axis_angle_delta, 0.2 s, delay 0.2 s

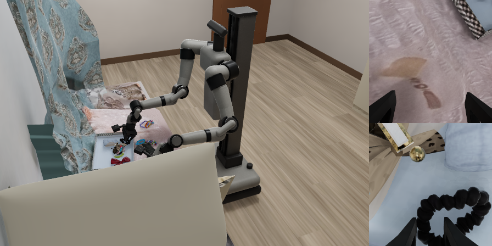R 570 -91 25, 31 2 -95, 8 -100 0, 24. L 561 298 121, 49 -42 -76, -66 -75 -1, 62. Base. Camera 787 1516 1242, -29 -77 -56, -94 35 0

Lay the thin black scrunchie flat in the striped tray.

right position: -2.4 -0.7 7.7; rotation: -0.08 -0.99 0.06 6.1; gripper: 2.7
left position: 0.0 0.0 0.0; rotation: 0.46 -0.89 -0.03 0.1; gripper: 6.3
base: 0.0 0.0 0.0
